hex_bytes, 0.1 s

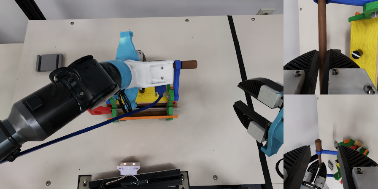R 223 408 145, -35 56 75, 7 81 -58, 45. L 2 457 242, 32 78 53, 5 55 -83, 12. Camera 619, 0 94 34, 100 0 0

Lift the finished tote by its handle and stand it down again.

80080080080080080087D7F67FF81A800800800FFF
